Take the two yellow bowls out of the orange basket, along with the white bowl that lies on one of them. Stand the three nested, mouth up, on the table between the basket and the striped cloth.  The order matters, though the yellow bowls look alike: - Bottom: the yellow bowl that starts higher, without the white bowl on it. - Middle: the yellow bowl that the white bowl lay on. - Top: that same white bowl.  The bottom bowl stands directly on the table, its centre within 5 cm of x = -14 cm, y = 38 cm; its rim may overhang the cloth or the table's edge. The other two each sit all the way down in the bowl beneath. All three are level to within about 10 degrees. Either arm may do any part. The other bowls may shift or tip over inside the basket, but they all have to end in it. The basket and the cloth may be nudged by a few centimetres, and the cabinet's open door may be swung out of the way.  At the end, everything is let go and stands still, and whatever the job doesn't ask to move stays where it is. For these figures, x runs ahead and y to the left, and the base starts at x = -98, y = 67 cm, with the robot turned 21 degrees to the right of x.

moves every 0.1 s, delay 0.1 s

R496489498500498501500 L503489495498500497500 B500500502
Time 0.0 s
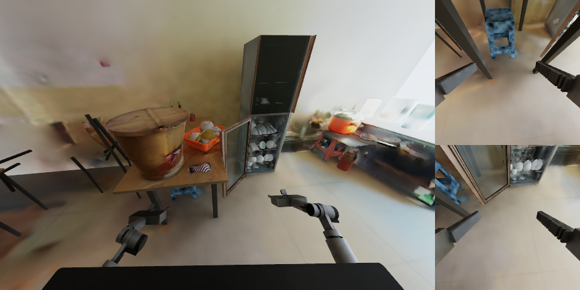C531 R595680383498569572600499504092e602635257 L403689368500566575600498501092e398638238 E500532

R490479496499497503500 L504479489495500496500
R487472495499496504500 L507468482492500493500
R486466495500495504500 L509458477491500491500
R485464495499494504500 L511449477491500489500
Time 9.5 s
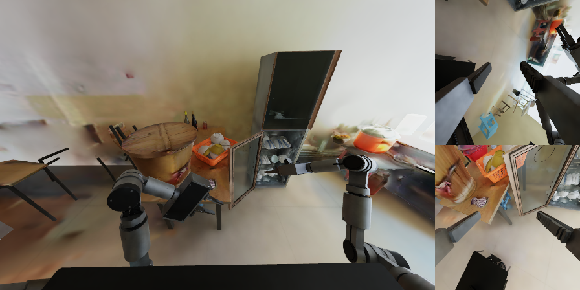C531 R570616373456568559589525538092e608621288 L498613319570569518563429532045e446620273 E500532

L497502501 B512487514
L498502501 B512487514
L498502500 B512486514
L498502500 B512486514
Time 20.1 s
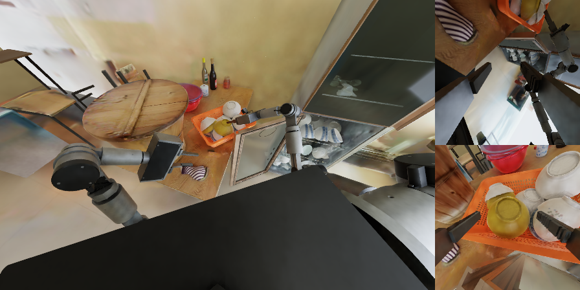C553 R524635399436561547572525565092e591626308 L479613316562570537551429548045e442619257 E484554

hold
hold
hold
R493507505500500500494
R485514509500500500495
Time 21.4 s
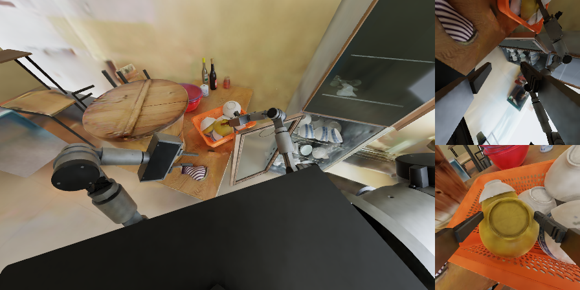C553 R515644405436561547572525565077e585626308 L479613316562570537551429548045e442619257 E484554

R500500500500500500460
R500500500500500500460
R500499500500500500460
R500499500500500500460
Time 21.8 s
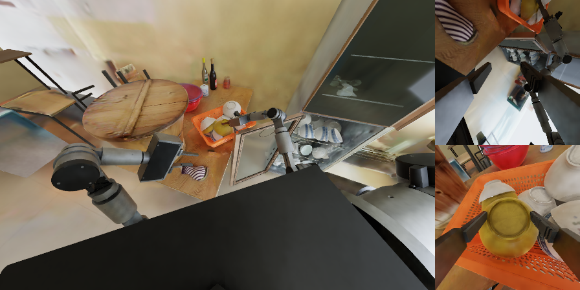C553 R515644405436561547572525565069e585625308 L479613316562570537551429548045e442619257 E484554

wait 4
R502488500 L496502505
R504477501 L491504510
R502464497498501502490 L489505513
R500457492496502504490 L488505514e478503506
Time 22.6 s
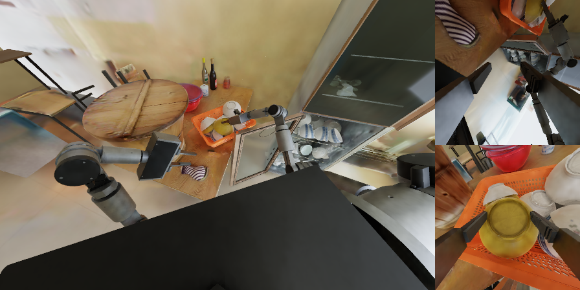C553 R515638404436562546571526565069e585624310 L476615319561570536551430549045e440619257 E484554

R495452483492505509490 L490504511e477503505
R489451474488507513490 L492503509
R485463472487507514490 L496502505
R484475473486508515490 L499500501
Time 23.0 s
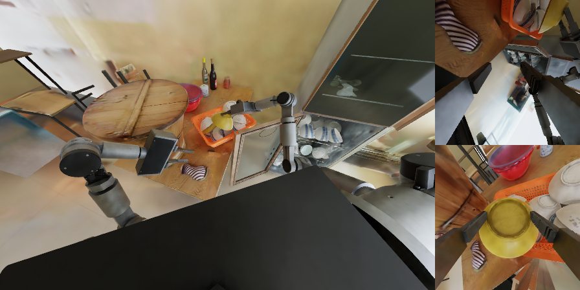C553 R513619396431558543572545553069e581621313 L472617323561570536551430549045e434620259 E484554

R484485474486508516490
R484491475486508516490 Le492501501
R483495474485508515490 Le491501501
R483495475485508515490
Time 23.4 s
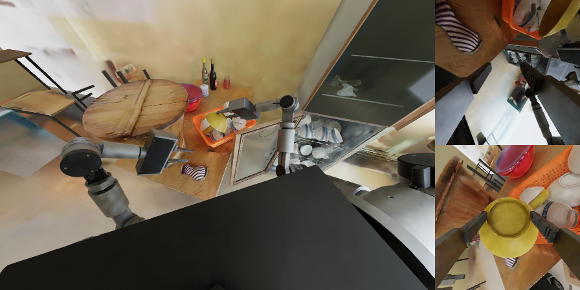C553 R506612385424551540564571531069e573624306 L472617323561570536551430549045e432620259 E484554

R484496476485507516490
R485498476485507516490
R486500476485506516490
R487501477485504517490
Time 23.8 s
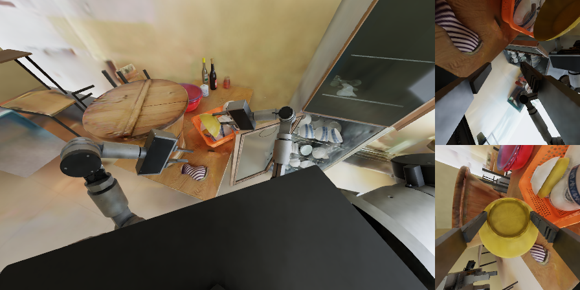C553 R500611374418542539547588506069e565627294 L472617323561570536551430549045e431620259 E484554

R489503478485503518490
R490504479485502518490
R491506480485501518490
R492506481486500518490 Le494500501
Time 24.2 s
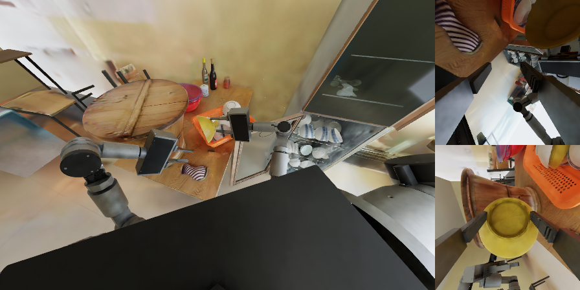C553 R495612365410527534522596483069e559628280 L472617323561570536551430549045e431620259 E484554

R494508481486499519490 Le494500501
R495509482486499519490
R496510483486498519490
R497510484487497520490
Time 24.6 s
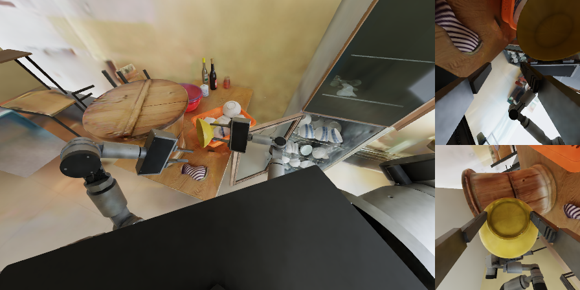C553 R493615357405508529496592462069e555628269 L472617323561570536551430549045e430621259 E484554

R498511484488497520490
R498511485487497519490
R498510485487497519490
R498510485488497520490
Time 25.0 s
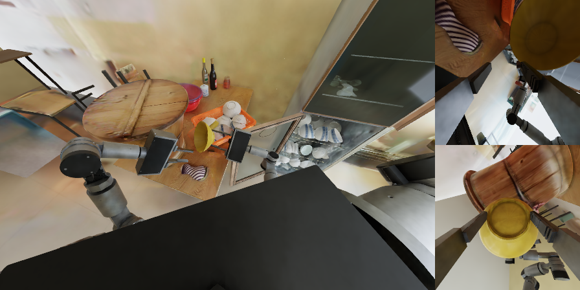C553 R492620351405485526472578444069e554627263 L472617323561570536551430549045e430621259 E484554

R498511485488496520490
R499511486488496520490
R499511486488497520490
R498511486487497519490
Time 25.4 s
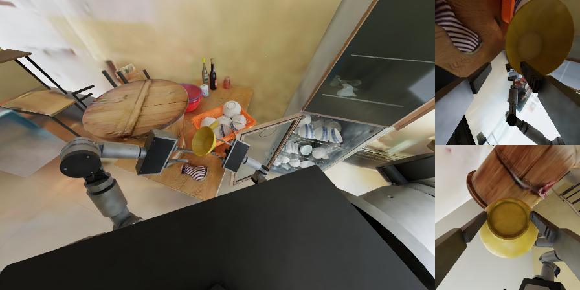C553 R492625345411462526456555429069e553626261 L472617323561570536551430549045e430621259 E484554

R499509488489497516490
R499507490492498514490e506503502
R499505492494498511490
R500505494495498508490
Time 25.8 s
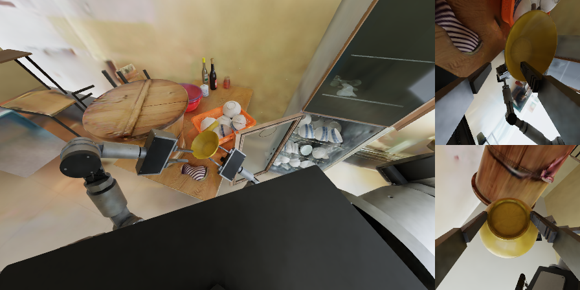C553 R491628340421447531448531421069e554626262 L472617323561570536551430549045e430621259 E484554

R501502498497500504490
R501499500
hold
hold
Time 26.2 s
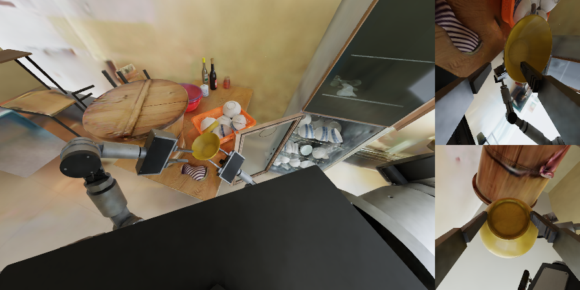C553 R491629339423444532447526419069e555627262 L472617323561570536551430549045e430621259 E484554

hold
L502505504499499500489
L504511509498499500489
L506512509499500500487
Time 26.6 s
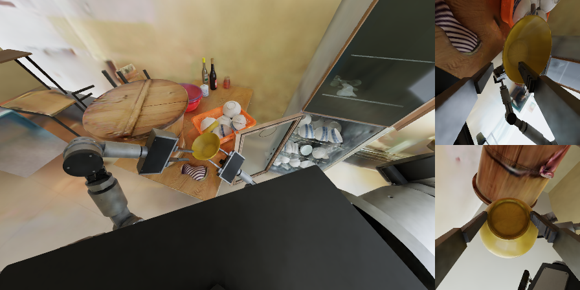C553 R491629339423444532447526419069e555627262 L473618324561570536551430550037e430621259 E484554

L507511507500500500491
L507509505500500500490
L507508504500500500494
L504504502500500500478
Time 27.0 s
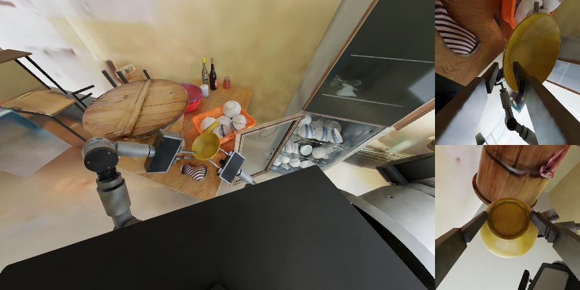C553 R491629339423444532447526419069e555627262 L476623327561570536551430550022e430622257 E484554

L501501500500500500480
L500500500500500500490
hold
hold
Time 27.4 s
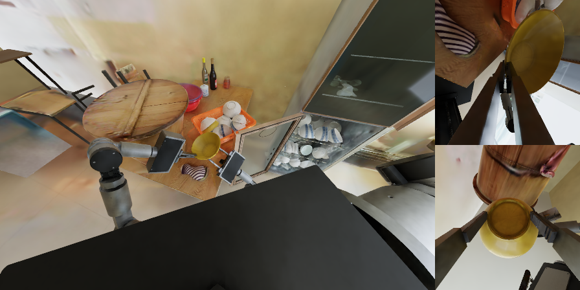C553 R491629339424444532447525419069e555627262 L477624328561570536551430550003e430622257 E484554

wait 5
R500500500500500500524
R500500500500500500524
R500499500500499500520
R500499500500499500506
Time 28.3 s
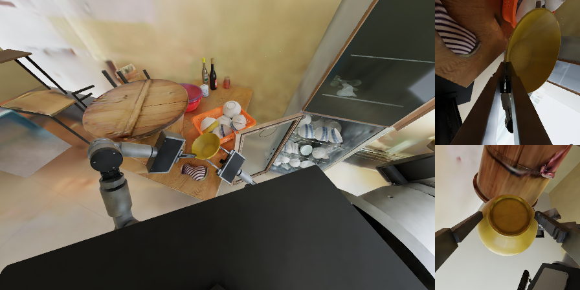C553 R492629339424444532447527420089e555627262 L476624328561571536551431551002e430622257 E484554

hold
hold
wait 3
R510500496
R519501492
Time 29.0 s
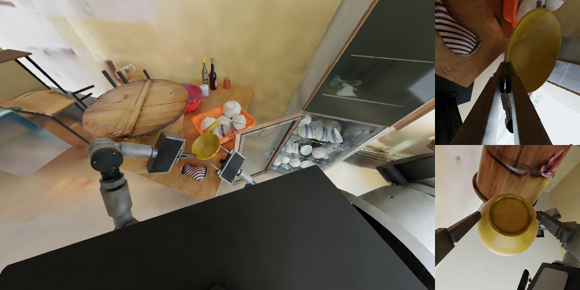C553 R492629338424444532447527419092e555627262 L476624328561571536551431551002e431623256 E484554

R531502486
R540503482
R540504483
R537504484
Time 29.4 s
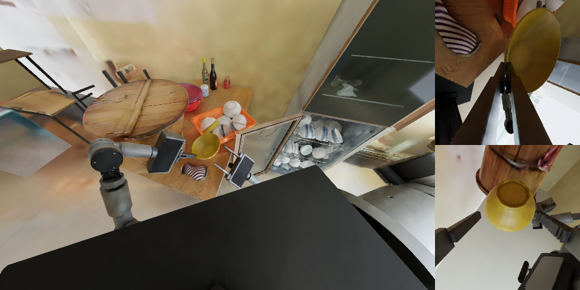C553 R505630332424443531448527419092e559629257 L476624328561571536551431551002e431623256 E484554

R528502488
R519501491
R509501495
hold
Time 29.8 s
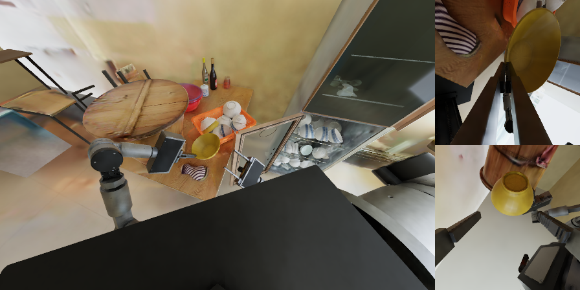C553 R516631328424444531447527419092e563630253 L476624328561571536551431551002e431623256 E484554

hold
hold
L503510502499501504499
L506520504499501507499
L509533506499501510499
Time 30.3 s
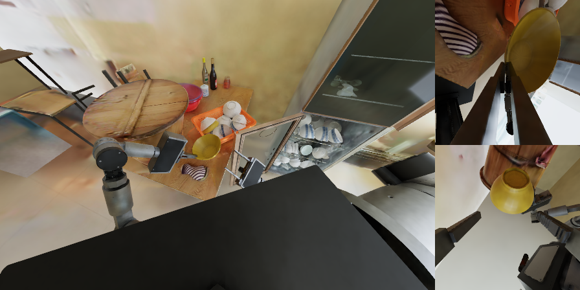C553 R517631328423444531447527419092e563630253 L477627328559573534554433551002e430623256 E484554

L512543507498501513499
L511550506498501513499
L511553506498502512499
L506548503499501507499
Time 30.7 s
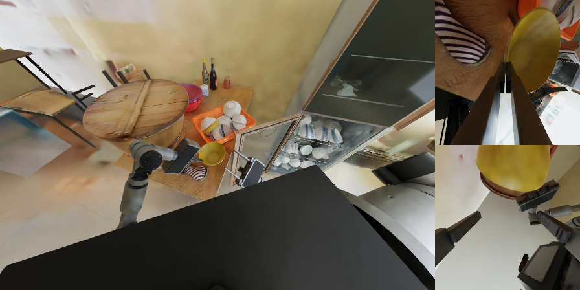C553 R517631328423444531447527419092e563630253 L482646331545584531566445551002e430624255 E484554

L502542501
L500530499
L499519499
L500513500
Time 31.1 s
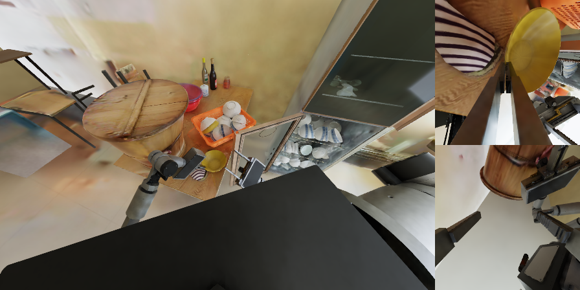C553 R517631328423444531447527419092e563630253 L483663331542586530568448551002e429627250 E484554

L500510500
L499505500
hold
Le505499499
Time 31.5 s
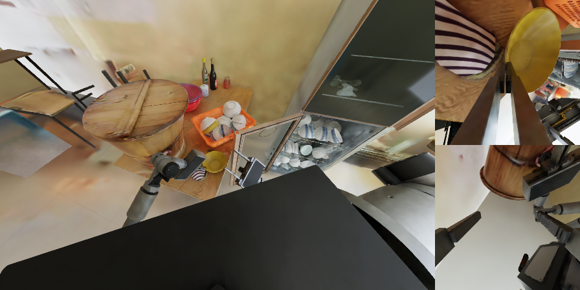C553 R517631328423444531447527419092e563630253 L484665332543585531569448550002e428628248 E484554

Le505499499
hold
hold
hold
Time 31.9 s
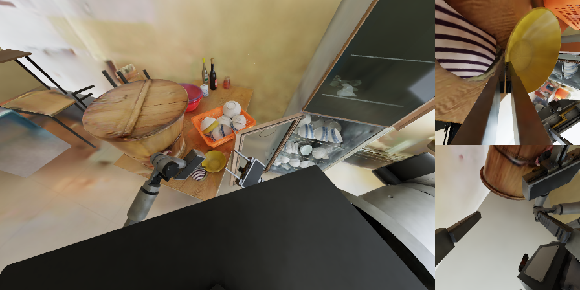C553 R517631328423444531447527419092e563630253 L483665332542585531568448551002e429628248 E484554

R499497502501501497500 L501499500500500501519
R498495504503501493500 L500499499500500501519
R497492507506502488500 L500499500500500500519
R496491509508502485500 L500500500500500500507
R495489511511503481500 L495490497
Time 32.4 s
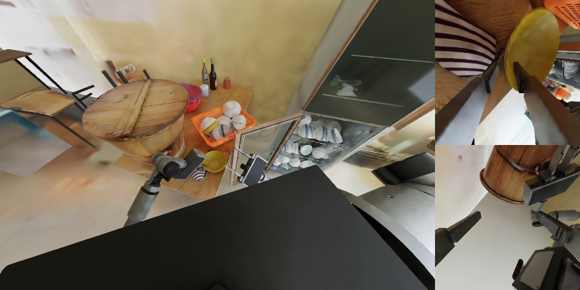C553 R517629330417452530450539423092e563630252 L483665332542585531569448551024e429628248 E484554

R494487512512504478500 L490481493
R493487515512504476500 L487471489501499498505
R492488517513503475500 L486462488503499496505
R492490520513503475500 L487455487507499490510
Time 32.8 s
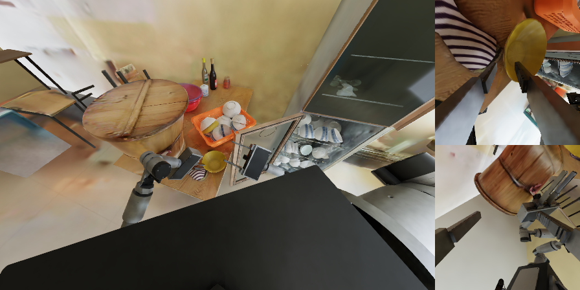C553 R513624336407477527464567435092e563629251 L479655329543584533567445550029e428629247 E484554

R491491522513504475500 L489449487511498484508
R491492524514504475500 L490455488511498485508
R491493526514504475500 L492461489509499488505
R491494528514503476500 L494472492506499492505
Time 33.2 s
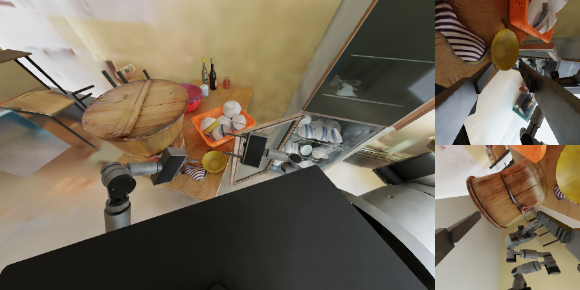C553 R509621346405507531491588453092e563631257 L475635324557568546553427542041e426632241 E484554

R490494528514503476500 L496482495504499494500
R490496530515501476500 L498492497502500497500
R489497531516499476500
R490500534516497476500 Le506499500
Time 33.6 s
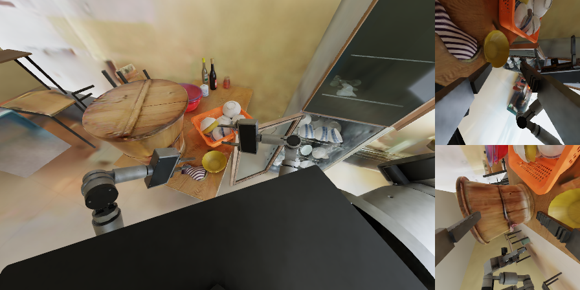C553 R504619358413532538523594474092e564631271 L473629321562561549548421538044e426633238 E484554

R490500534516495477500 Le506499500
R490501535517493478500
R490503535517492478500
R490504536516491479500
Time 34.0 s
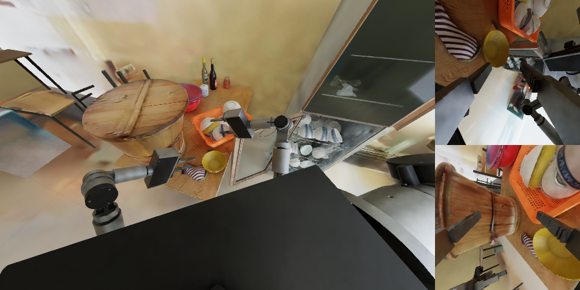C553 R499620372424550541555583501092e566629290 L473629321562561549548421538044e427633237 E484554

R490505536516489480500
R489505536516488480500
R490505536515488480500
R489507535515488480500
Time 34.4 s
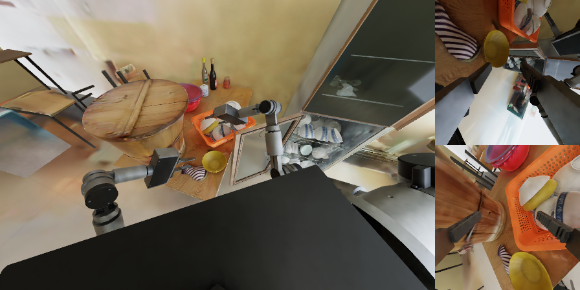C553 R493623388434561543575559531092e567622307 L473629321562561549548421538044e427633237 E484554

R490506536516488481500
R490507535515488481500
R489509535514488481500
R487517533514488482500
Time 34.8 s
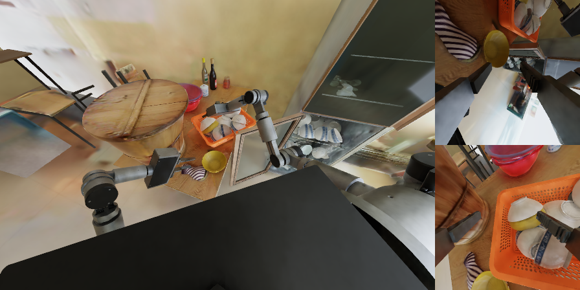C553 R488627403444568547579525557092e566613319 L473629321562561549548421538044e427633237 E484554

R487524531514489483500
R487532525511492486500
R486535520509494489500
R489526514506495493500
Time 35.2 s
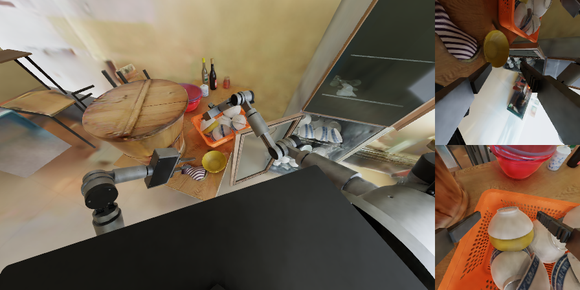C553 R483639416454571554572495569092e564607324 L473629321562561549548421538044e427633237 E484554

R493519508503497495500
R496508504502499497500
hold
hold
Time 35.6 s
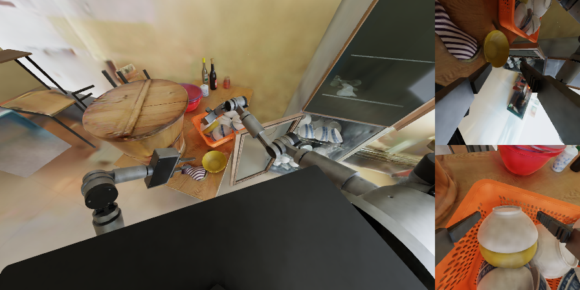C553 R481647419456571555569487572092e561604324 L473629321562561549548421538044e427633237 E484554

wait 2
R495508505500500499495
R490517511500500498495
R488516513501500498500
R490516511
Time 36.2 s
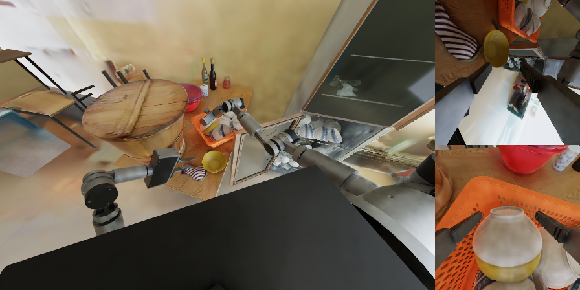C553 R478651422458572556568485571087e558600325 L473629321562561549548421538044e427633237 E484554

R491510509500500499495
R494509508500500499495
R497504504
R499498502
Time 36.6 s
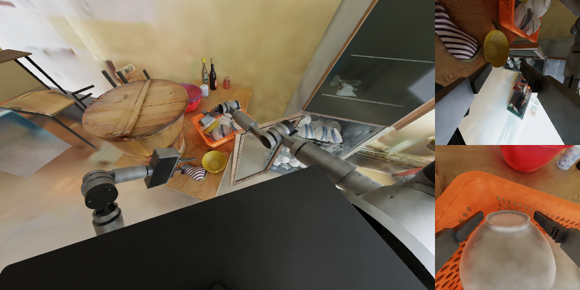C553 R475656425459572556568483572083e552592328 L473629321562561549548421538044e427633237 E484554

R500499500500500500460
R500500500500500500460
R499500500500500500460
R500500500500500500460
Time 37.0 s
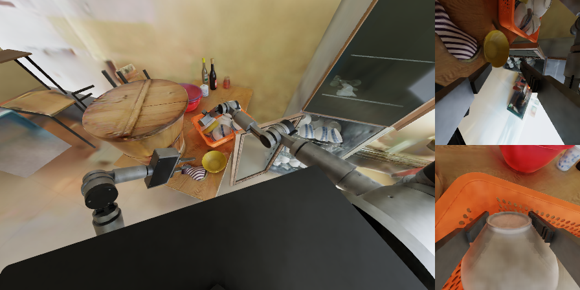C553 R474656425459572556568483571064e552592328 L473629321562561549548421538044e427633237 E484554

R500499500500500500460
R500499500500500500460
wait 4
R498489502
R495477504
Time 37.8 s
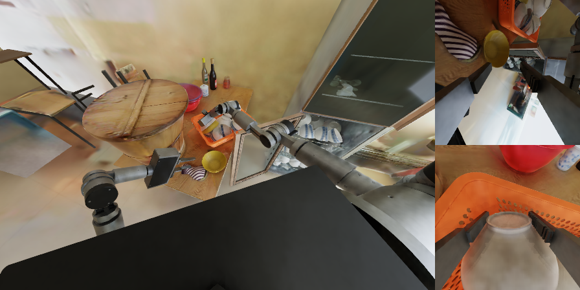C553 R474655425459572556568483571064e551591327 L473629321562561549548421538044e427633238 E484554

R493468504499500500490e487493495 Le501503505
R493466502499501503490
R496478500
R498495500e497484499 Le499492491
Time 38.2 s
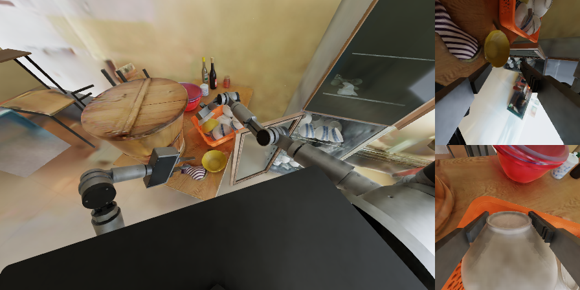C553 R469639424458571556569485571064e544584323 L469624319562561549548421538044e422629237 E484554

Re498485500 Le499492491
R500498499 L500497500
hold
hold
